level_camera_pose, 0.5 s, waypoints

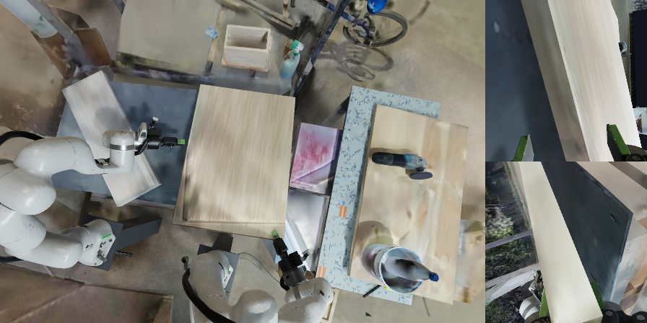R 143 1164 -176, -39 28 88, -5 95 -32, 36. L -300 1212 260, 91 40 4, 40 -91 -5, 72. Camera 1287, 0 99 14, 100 0 0
R536791206461528588495595468036 L425803315591540504540409495072

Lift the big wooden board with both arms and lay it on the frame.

R536791206461528588495595468000 L439807313591540504540409495061
